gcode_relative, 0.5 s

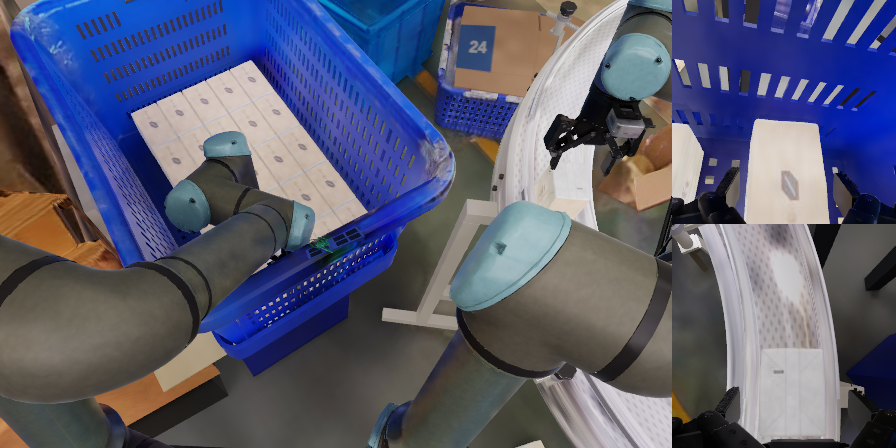R 554 -412 233, -24 2 -97, 5 100 0, 88. L 377 161 34, -49 -16 -86, -59 78 19, 78. Camera 13 4 987, 48 2 -88, 4 -100 0

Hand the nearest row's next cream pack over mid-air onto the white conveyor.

T2 G91 G1 X0.4 Y0.5 Z-6.9 A0.0 B0.3 C0.0 S38.0
